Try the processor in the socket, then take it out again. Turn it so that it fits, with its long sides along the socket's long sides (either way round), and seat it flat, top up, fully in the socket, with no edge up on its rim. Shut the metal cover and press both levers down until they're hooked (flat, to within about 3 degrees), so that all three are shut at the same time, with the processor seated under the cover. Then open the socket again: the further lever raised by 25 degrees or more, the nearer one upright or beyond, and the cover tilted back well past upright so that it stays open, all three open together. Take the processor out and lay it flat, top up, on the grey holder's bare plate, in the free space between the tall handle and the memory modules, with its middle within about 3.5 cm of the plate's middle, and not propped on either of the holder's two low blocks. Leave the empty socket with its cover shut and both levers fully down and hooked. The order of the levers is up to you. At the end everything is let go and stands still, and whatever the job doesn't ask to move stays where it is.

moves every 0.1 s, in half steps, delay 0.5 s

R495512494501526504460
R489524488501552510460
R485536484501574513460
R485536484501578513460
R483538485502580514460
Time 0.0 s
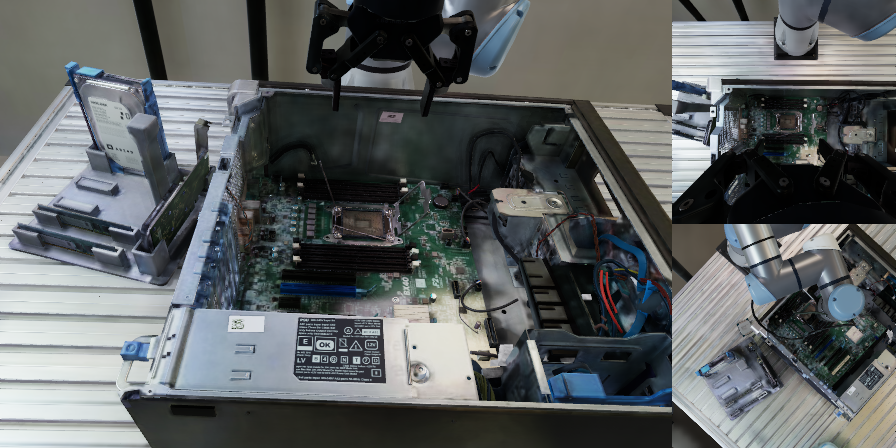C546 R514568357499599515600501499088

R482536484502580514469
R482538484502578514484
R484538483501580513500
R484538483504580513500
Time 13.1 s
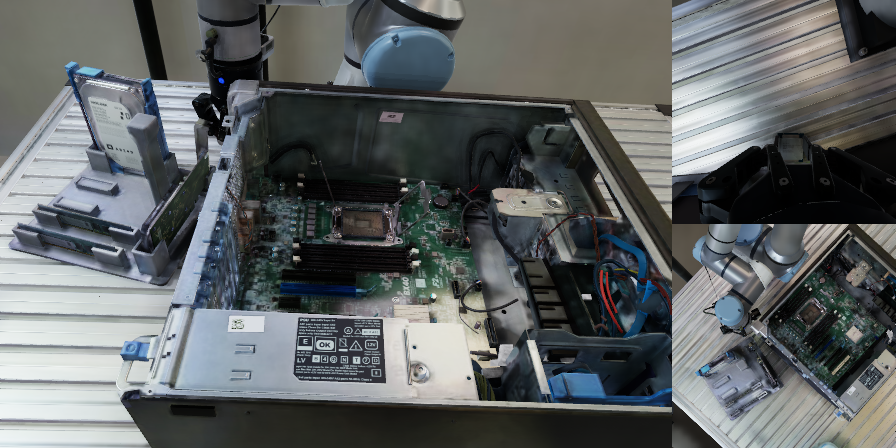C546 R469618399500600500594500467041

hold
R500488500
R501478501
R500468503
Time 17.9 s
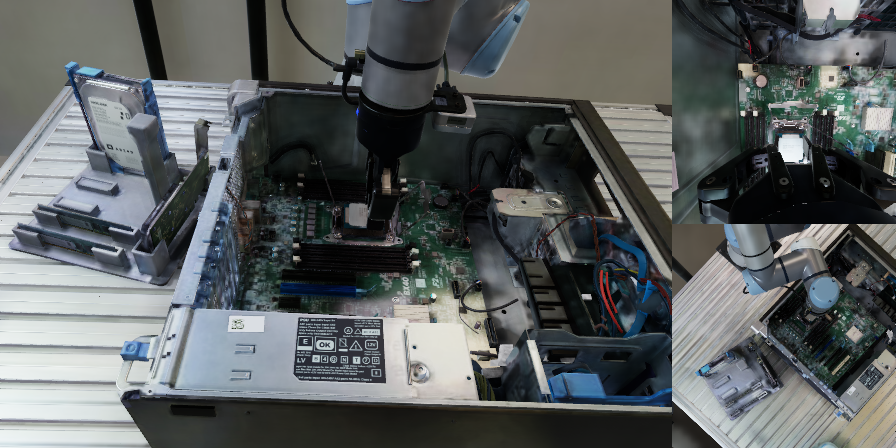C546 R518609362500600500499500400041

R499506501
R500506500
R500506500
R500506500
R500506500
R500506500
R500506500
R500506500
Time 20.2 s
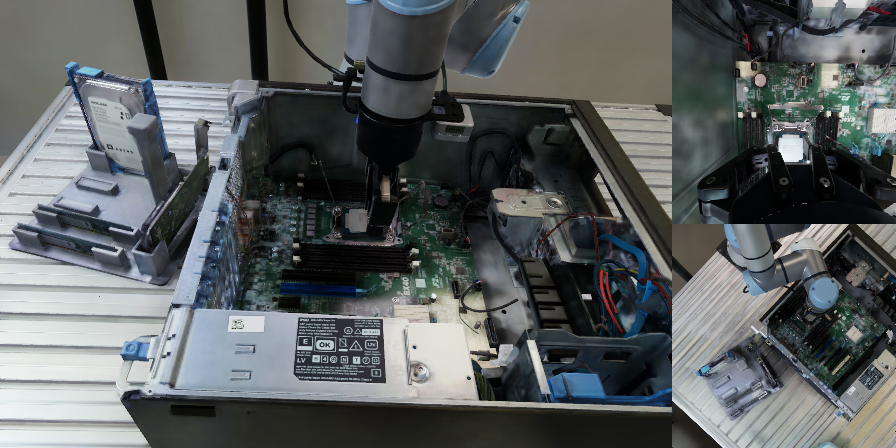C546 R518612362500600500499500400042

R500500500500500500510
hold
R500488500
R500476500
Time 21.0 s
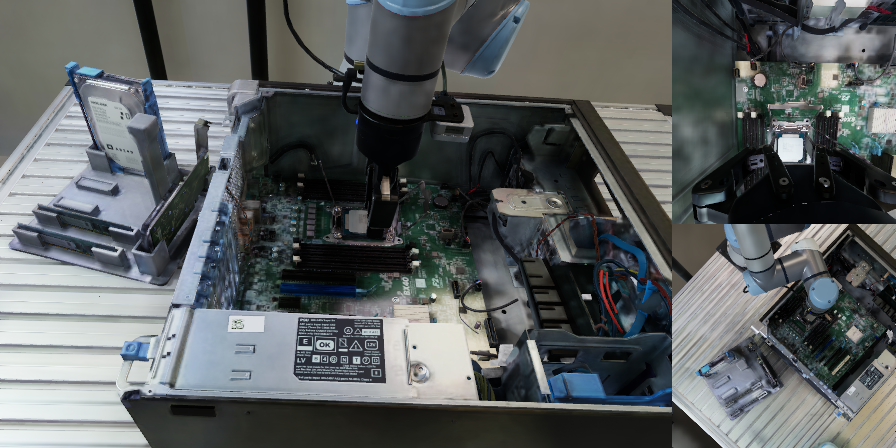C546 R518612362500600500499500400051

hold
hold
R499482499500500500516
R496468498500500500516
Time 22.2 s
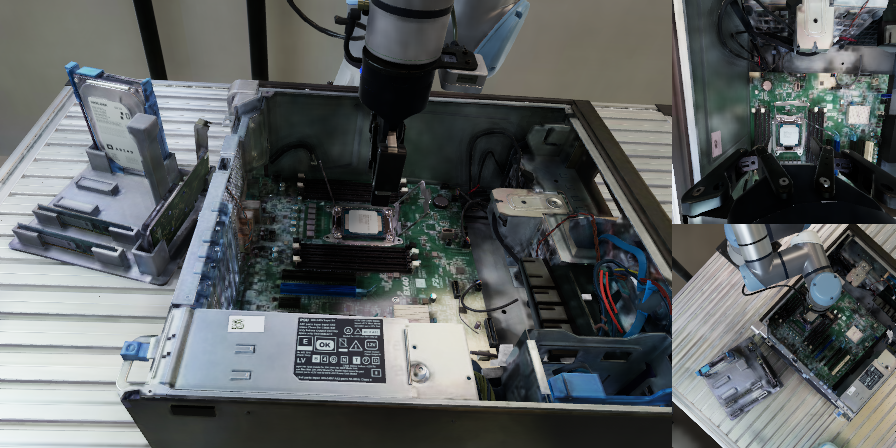C546 R519594362500600500499500400067

R507542502
R503530503
R501516501
R501512501
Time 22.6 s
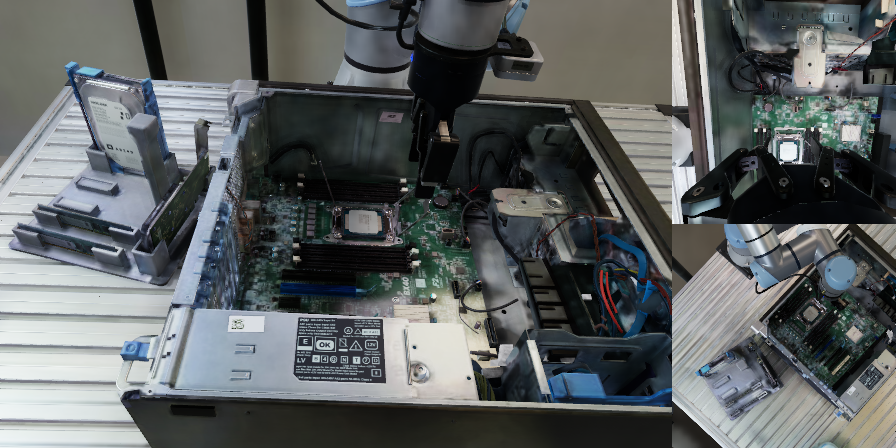C546 R533594362500600500499500400067

R501506501
R500504503
hold
hold
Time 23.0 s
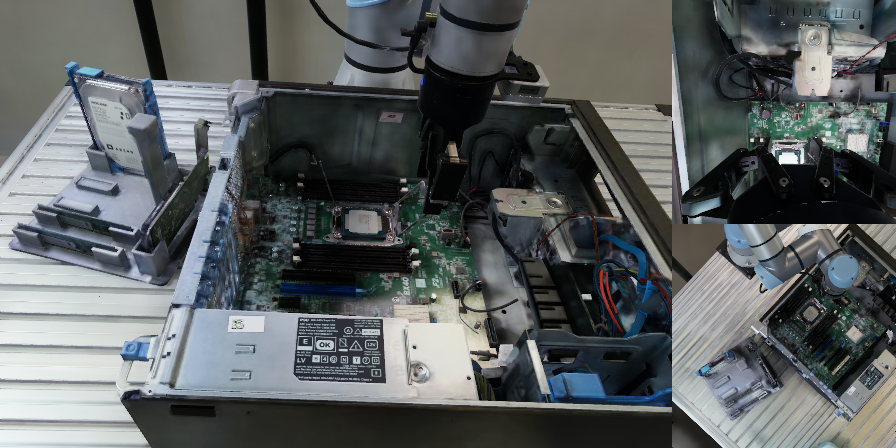C546 R534600362500600500499500400067

hold
hold
R500502500500502500486
R500500500500502500486
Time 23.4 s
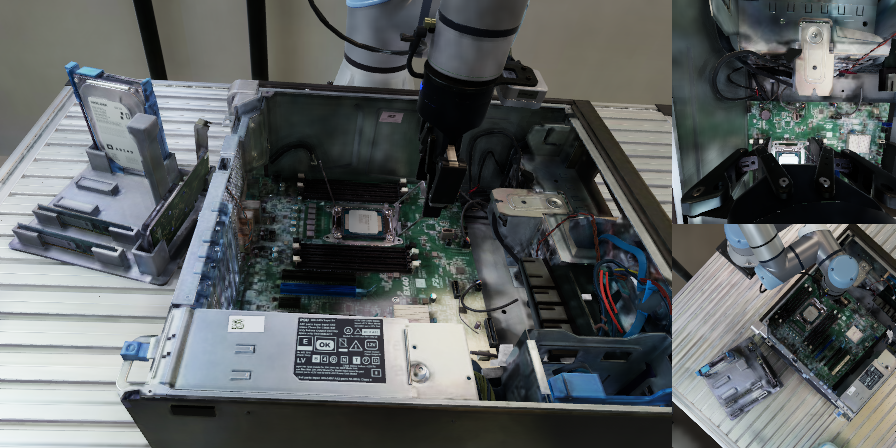C546 R534601362500600500499500400067

R500500500500500500487
R501496501500500500492
R503498500500500500492
R503498500500500500492
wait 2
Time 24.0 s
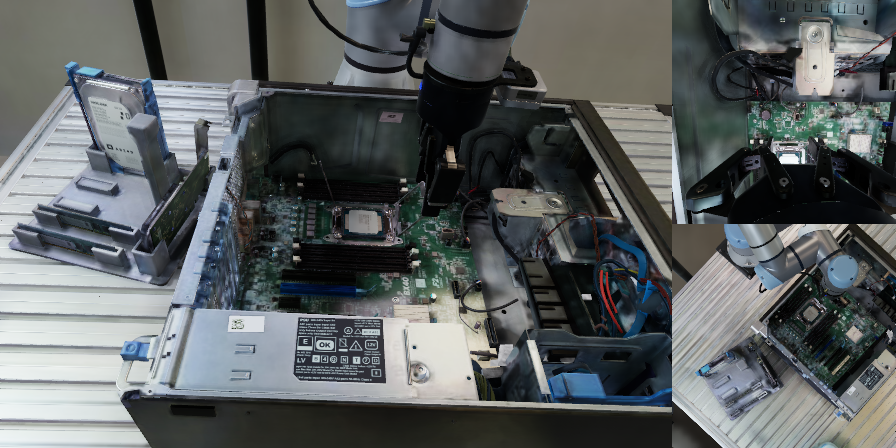C546 R534601362500600500498500400060

hold
hold
R496494498
R490490498
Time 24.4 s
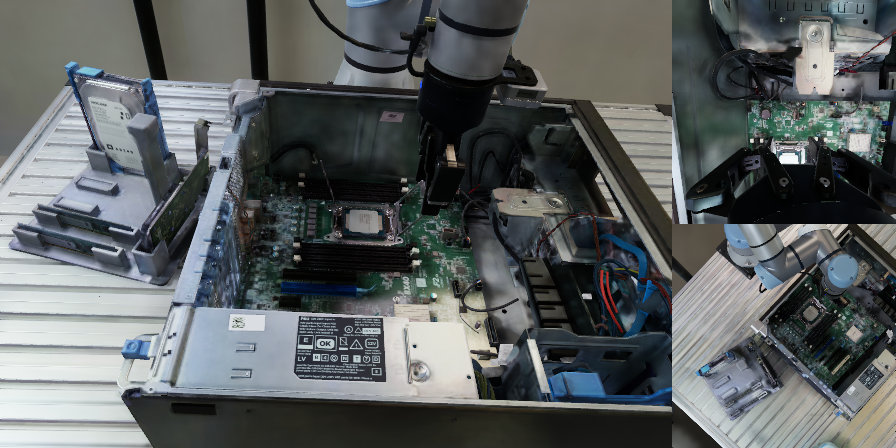C546 R534600362500600500498500400060

R480486499
R475486499
R480490499
R480492499
R476492501
R477494499
R477496499
R475498499
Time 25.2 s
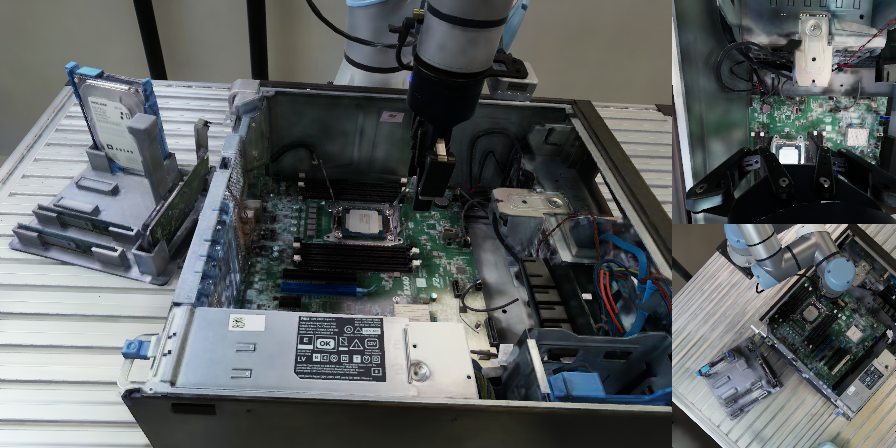C546 R530599362500600500498500400061

R477498499
R477502499
R475504499
R477504499
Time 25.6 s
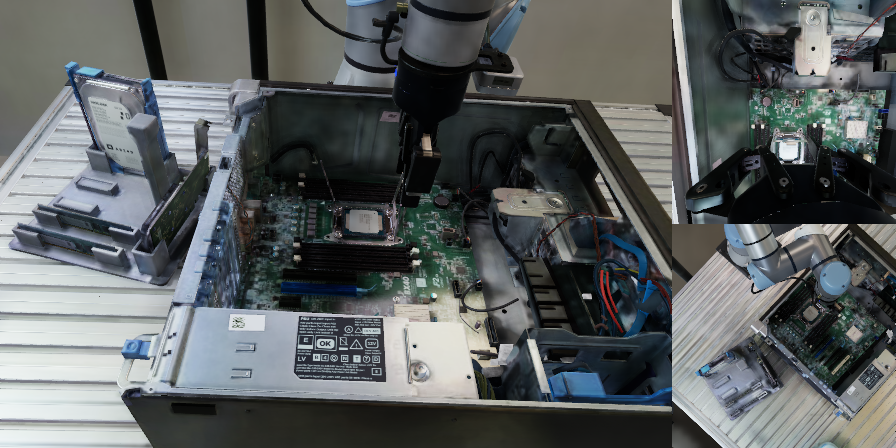C546 R527598362500600500498500400060

R480506499
R477508499
R480508499
R483512500
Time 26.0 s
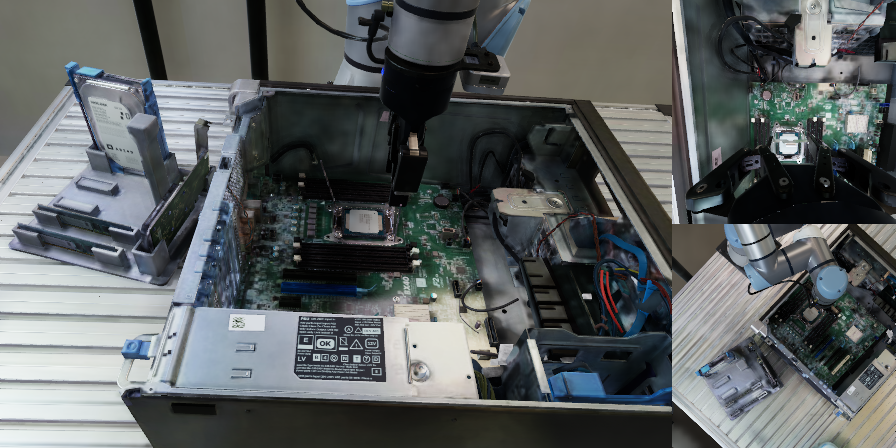C546 R522598362500600500498500400060

R480514499
R483512500
R500500500
R500500500
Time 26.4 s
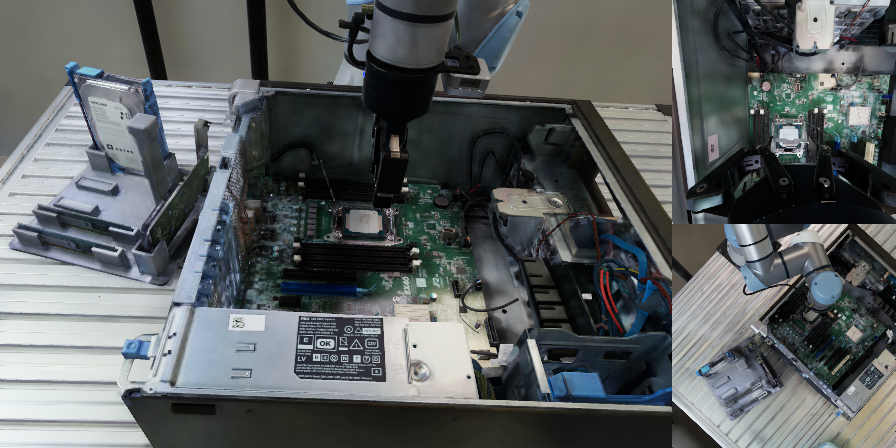C546 R518599362500600500498500400060

R511492500
R506496500
hold
hold
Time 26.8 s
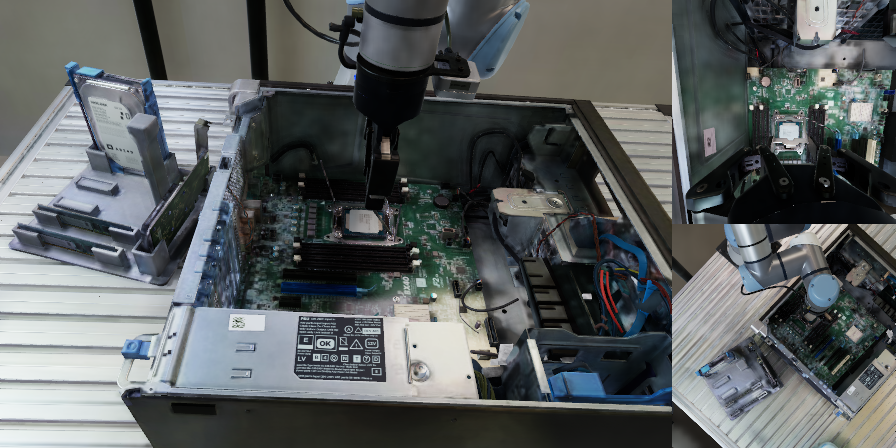C546 R515600362500600500498500400060

hold
hold
hold
hold
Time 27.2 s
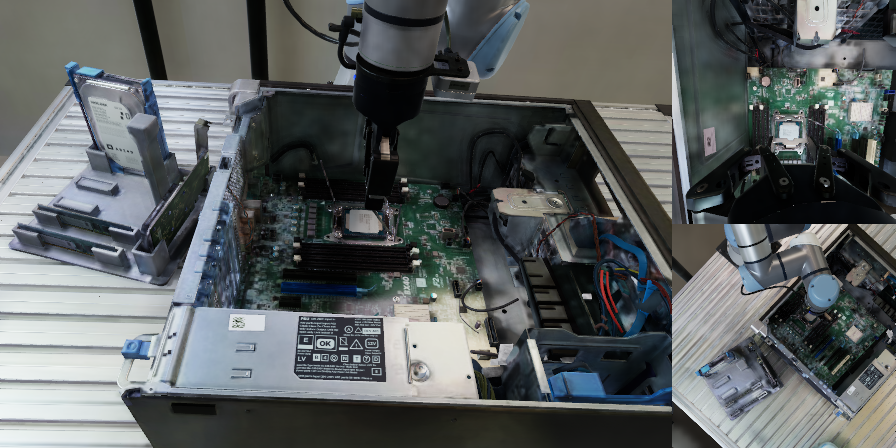C546 R516599362500600500498500400060

hold
R496504501500500500514
R492506500500500500508
R484510501500500500508
R483512500
R482516501
R482518501
R482520501
R483520500
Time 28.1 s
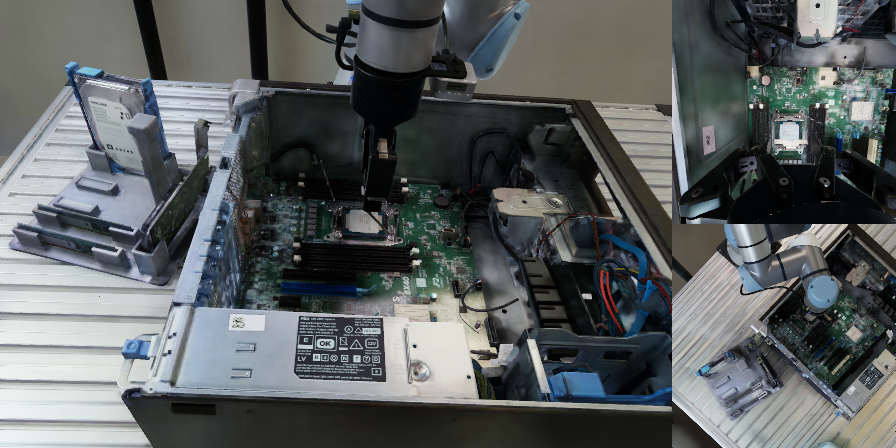C546 R516600362500600500498500400068

R486522500
R489522500
R493516501
R494514500
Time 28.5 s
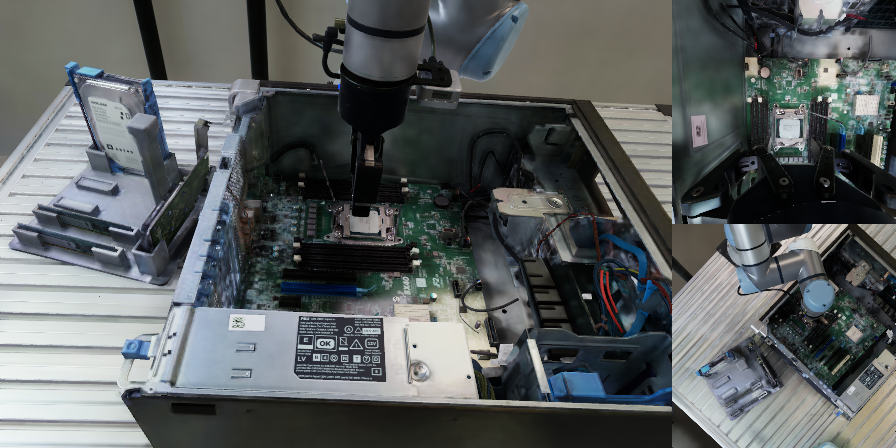C546 R512603363500600500498500400067

R494514500
R494516500
R496516501
R497514500
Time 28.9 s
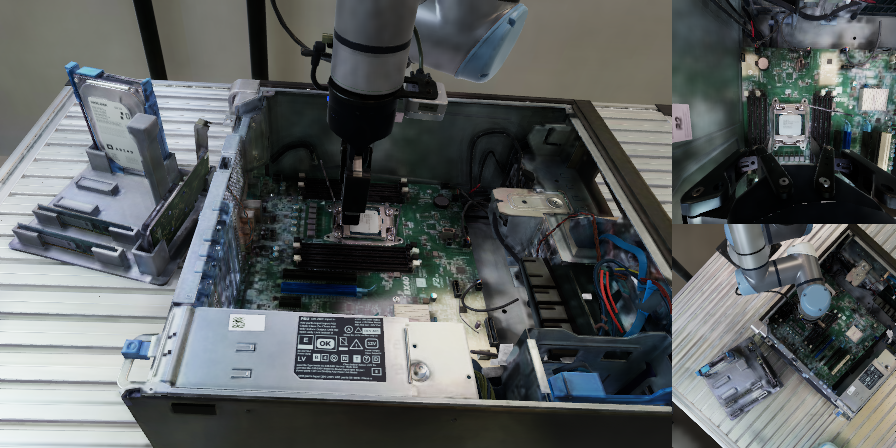C546 R510607362500600500498500400067

R497514500
R497512500
R499508501
hold
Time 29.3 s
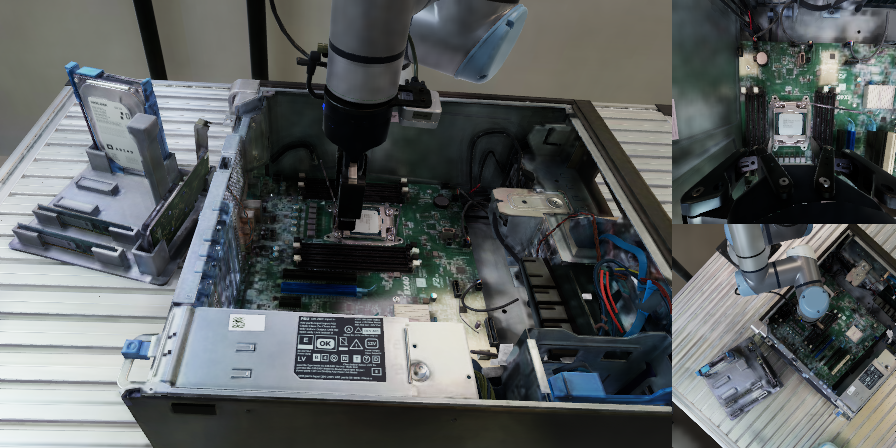C546 R509609363500600500498500400067

hold
hold
hold
hold
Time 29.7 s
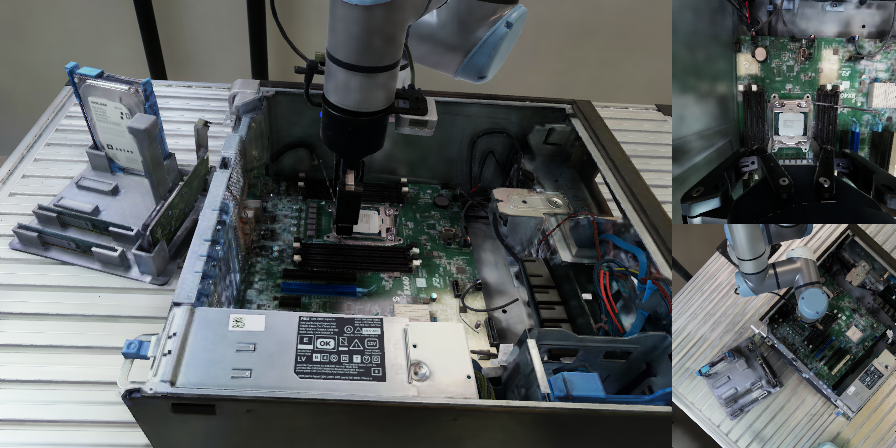C546 R508611363500600500498500400067

R500488500
R500476500
R500466497
R500474497
R500486497
R499496499
hold
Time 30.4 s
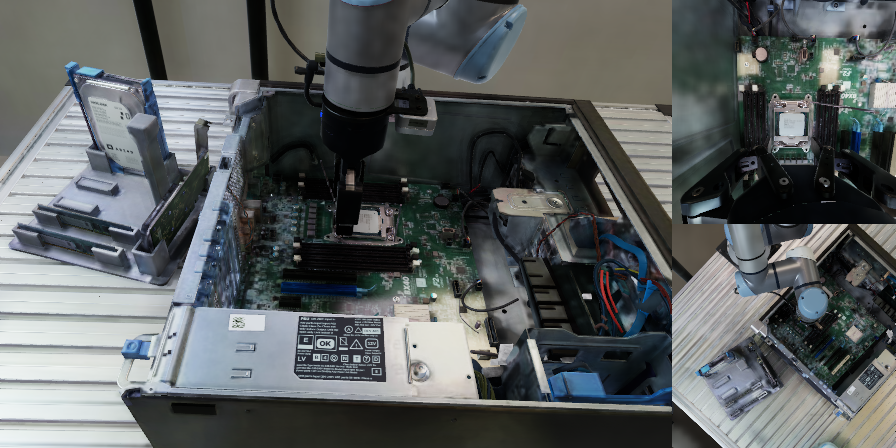C546 R508610363500600500498500400067

hold
R503486497500500500460
R504472496500500500460
R513438490499500501460
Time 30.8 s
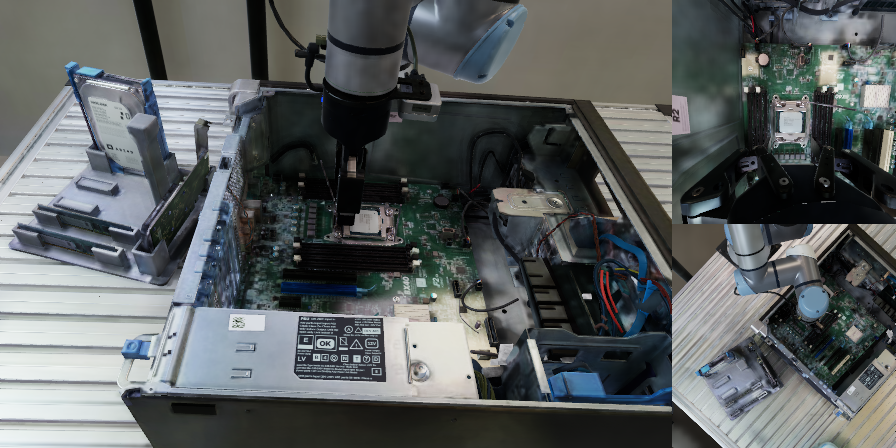C546 R508607363500600500498500400067

R516416488499500501460
R535408476499500501464
R549418470500500500476
R575448454500500500490
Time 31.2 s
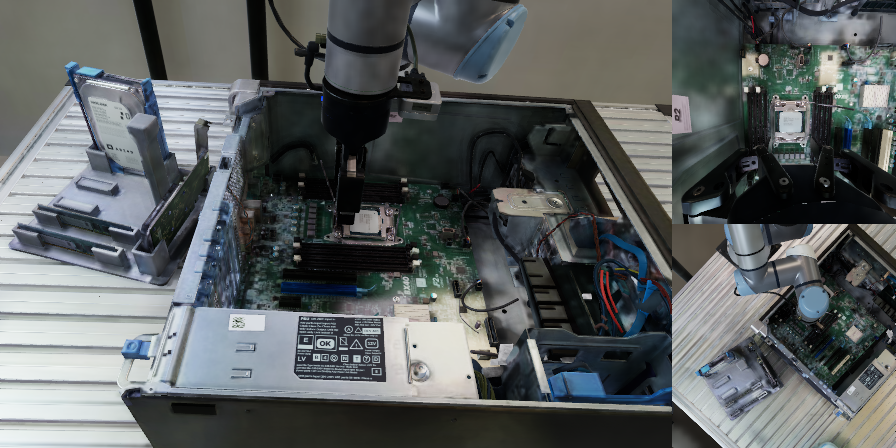C546 R509605363500600500498500400058

R589474446
R584506449
R563516459
R522534479
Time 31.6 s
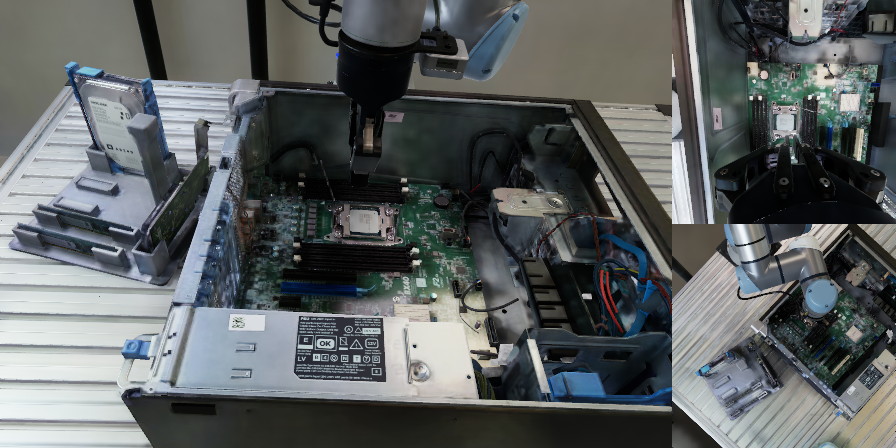C546 R514590359500600500498500400000

R493546493
R459538503
R443522504
R433516505
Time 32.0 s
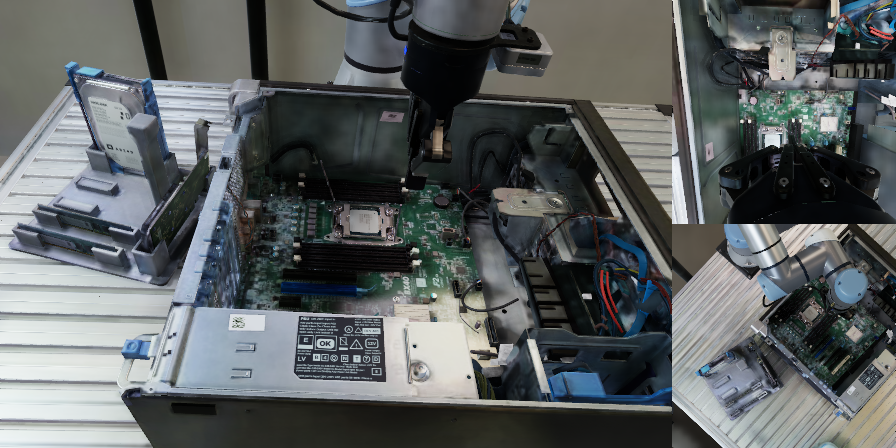C546 R529588350500600500498500400000

R436524508
R443536510
R447542511
R457552513
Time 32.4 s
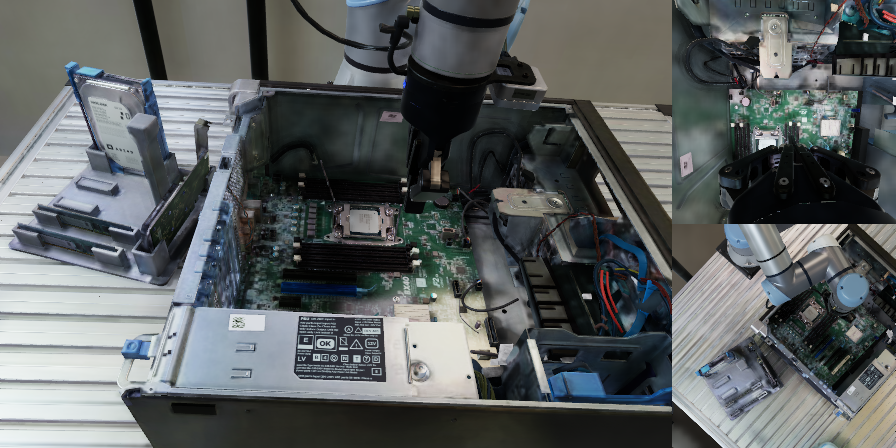C546 R524594349500600500498500400000

R464558515
R478554512
R486546511
R494524505
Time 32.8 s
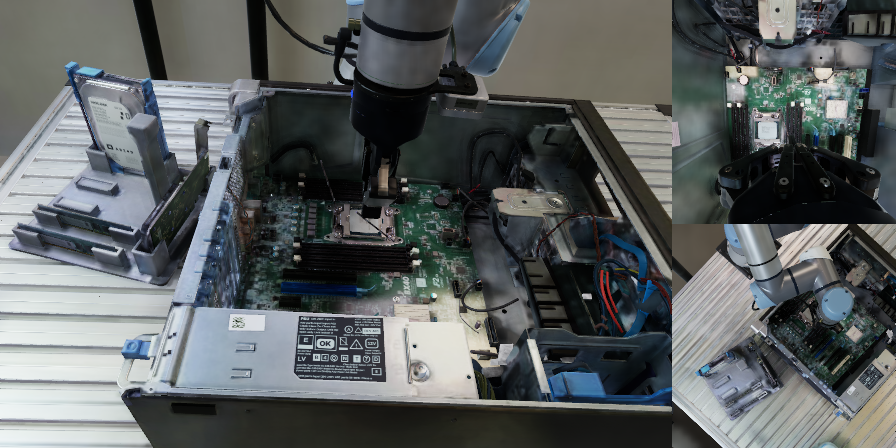C546 R514598350500600500498500400000

R498512504
hold
hold
hold
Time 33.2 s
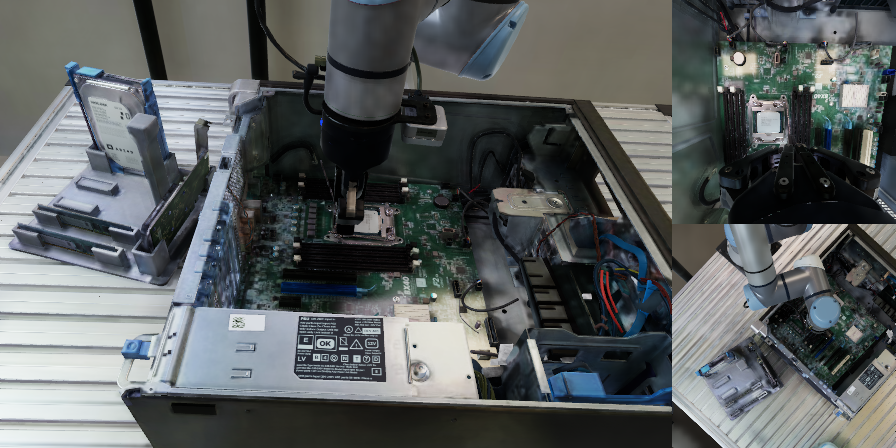C546 R508608352500600500498500400000

hold
R500504500
R500506500
R500506500
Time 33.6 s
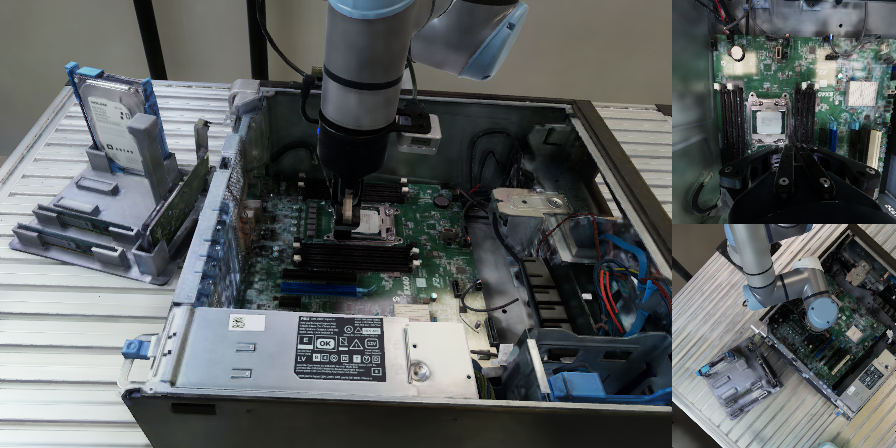C546 R508610353500600500498500400000

hold
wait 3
R499486501
R497472503
R490440504
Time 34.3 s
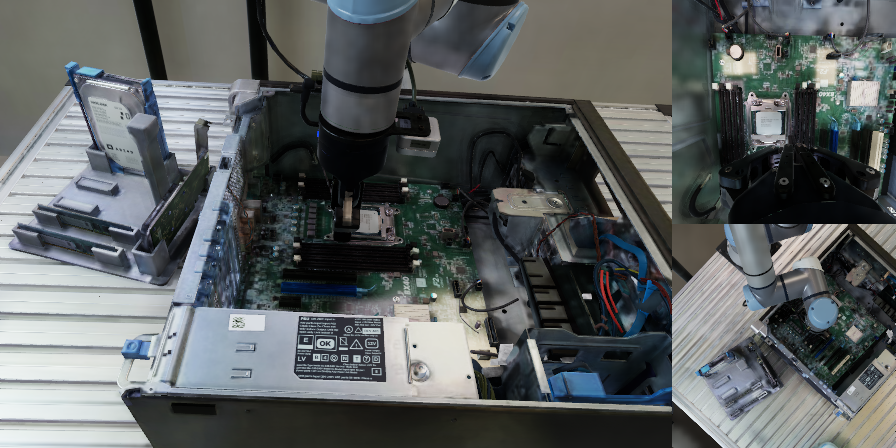C546 R508611353500600500498500400000

R486420505501500501500
R471418525513500502500
R460434546523500501500
R446454568535502500500
R441462575540502498500
R450484566535500500500
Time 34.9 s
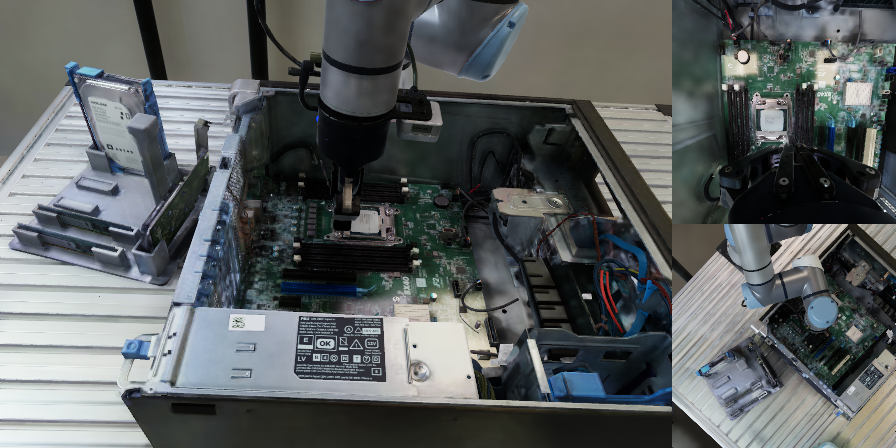C546 R507605354500600500498500400000

R463502554527500499500
R492528532514500500500
R511540520506500500500
R541528505
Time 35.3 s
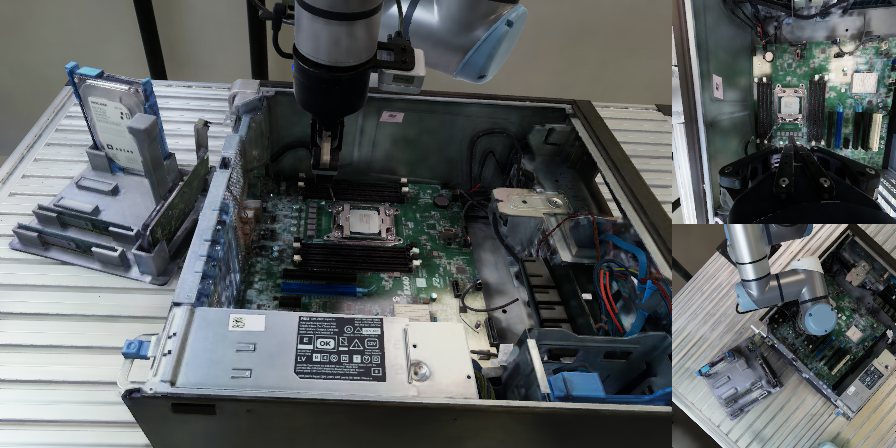C546 R500594363500599516498516401000

R557506502
R569498498
R569506498
R565520496
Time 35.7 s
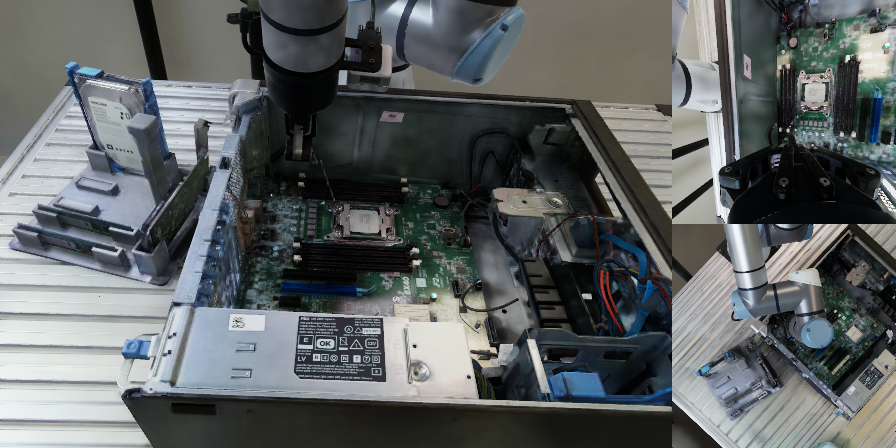C546 R494595372500595531498531405000

R560530496
R551544496
R545550496
R545542496
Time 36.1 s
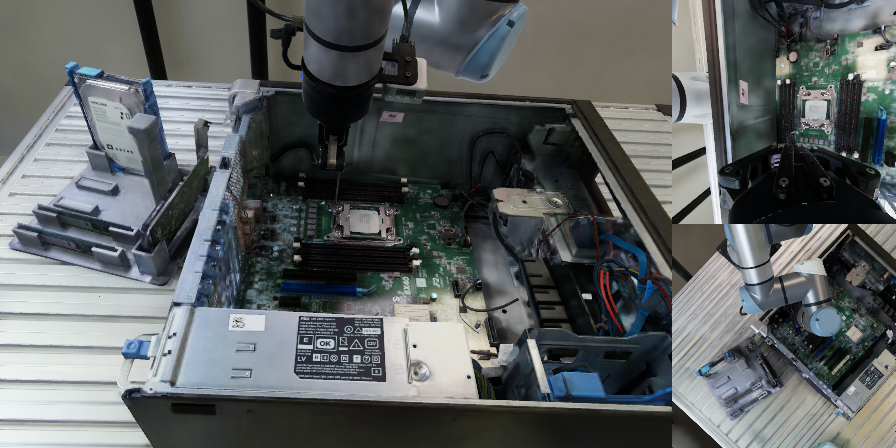C546 R505597372500595531498531405000

R550530497
R545520498
R537520498
R520512498
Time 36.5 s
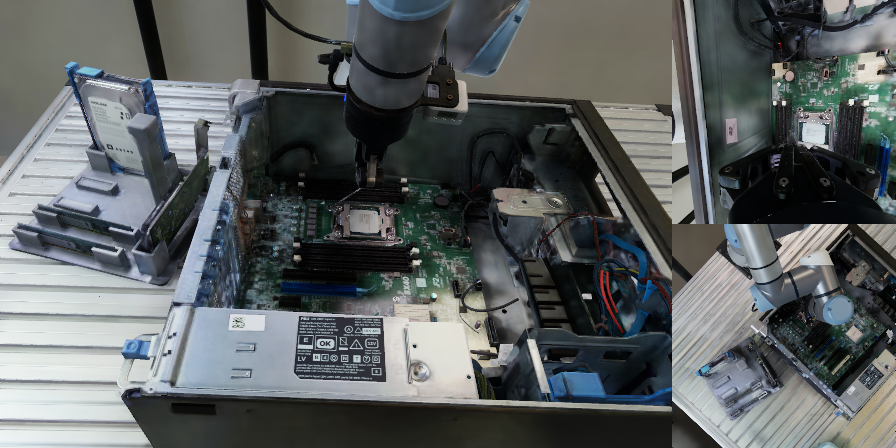C546 R516605371500595531498531405000

R508506500
hold
hold
hold
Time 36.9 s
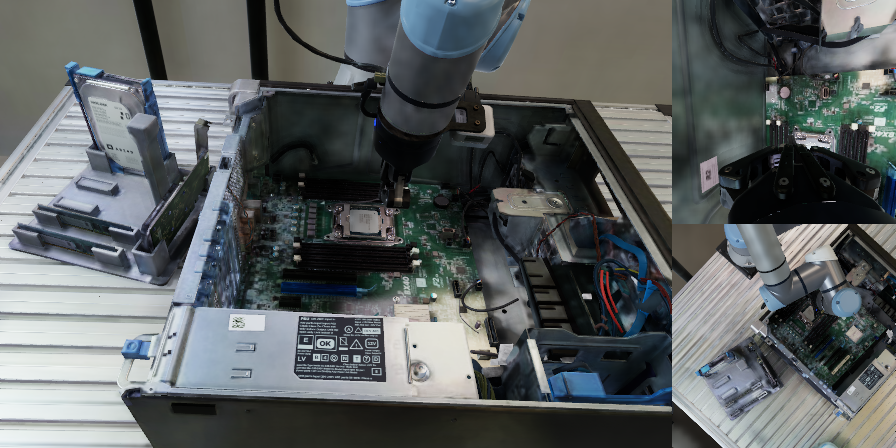C546 R524609371500595531498531405000

hold
R499500499
R499502499
R500504500
R500504500
R500506500
R501504499
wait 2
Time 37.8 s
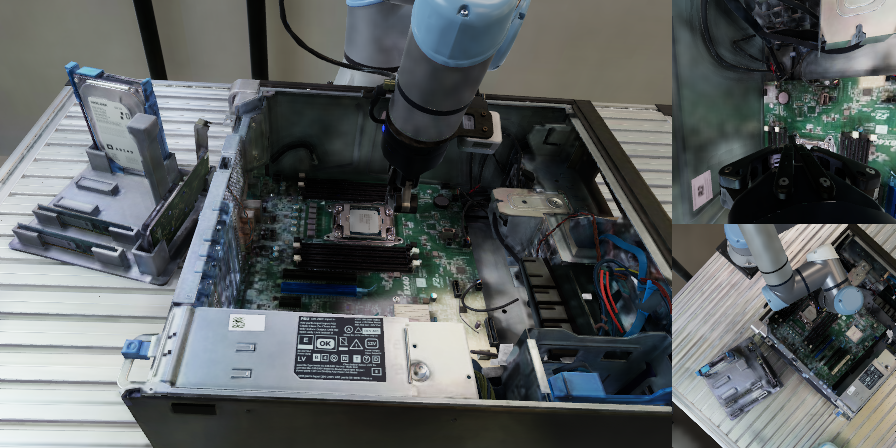C546 R525610371500595531498531405000

hold
hold
R500486500
R500470500
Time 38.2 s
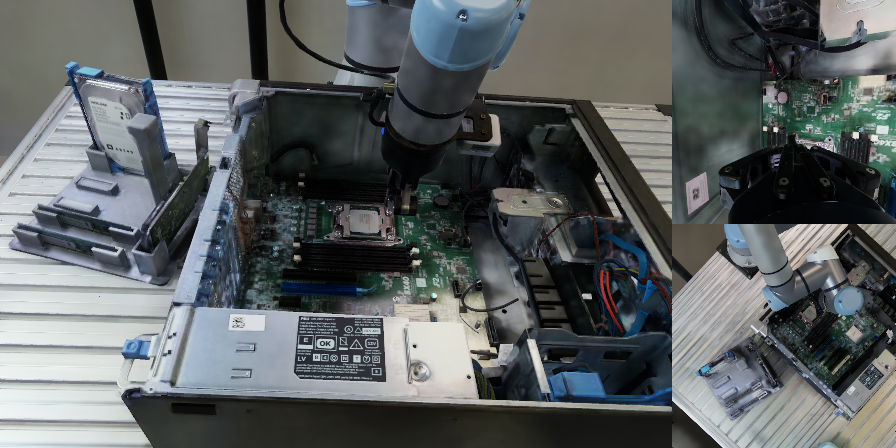C546 R525611371500595531498531405000

R488464490492500500500
R474472481484500501500
R454488466473500501514
R445498459466500502508
R438506454460500502506
R438504454460500502495
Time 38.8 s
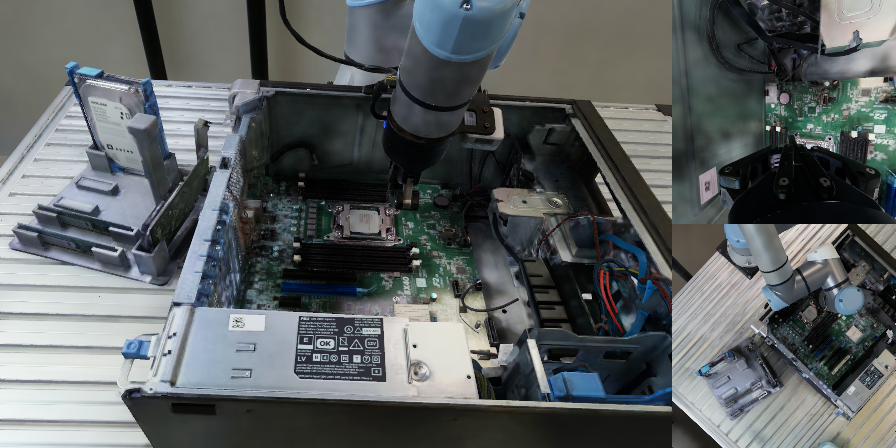C546 R525608371500595531498531405000

R439504456462500500500
R443504457465500500500
R454504466472500499500
R465502475479500501500
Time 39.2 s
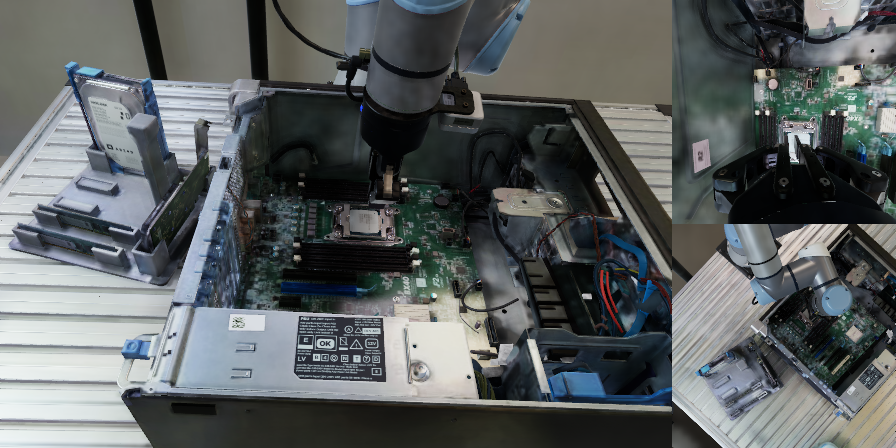C546 R516606363499599510498510401008

R482502487489500500500
R493502496
hold
hold
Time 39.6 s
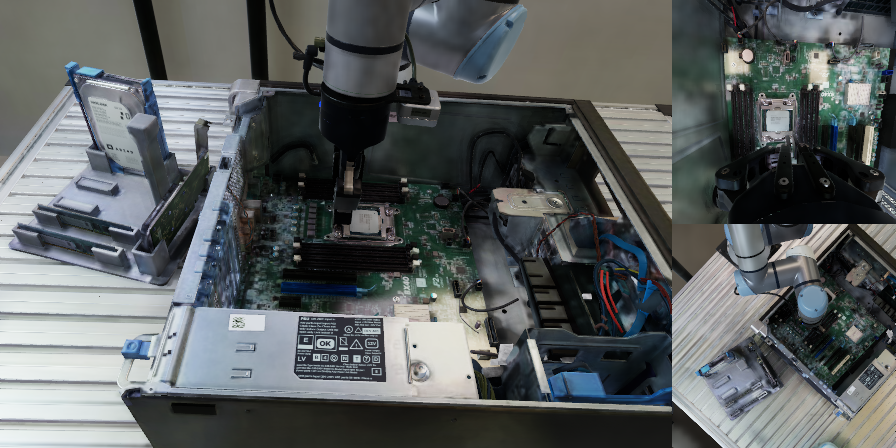C546 R505607355499599488498488401008

hold
R500512500
R500524497
R502528496
